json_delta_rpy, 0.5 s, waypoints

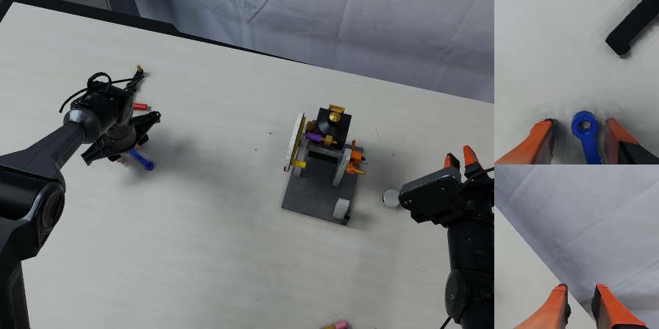R 443 -265 259, 96 5 -27, 24 -63 74, 20. L 440 322 14, 9 13 -99, 78 -63 -1, 37. Camera 68 -32 895, 41 10 -91, 25 -97 0

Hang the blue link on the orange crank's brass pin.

{"right": {"position": {"x": 0.7, "y": -0.9, "z": -0.6}, "rotation": {"roll": -0.4, "pitch": -0.2, "yaw": 0.1}}, "left": {"position": {"x": 3.6, "y": 0.5, "z": -0.3}, "rotation": {"roll": 0.3, "pitch": -1.5, "yaw": -0.4}}}
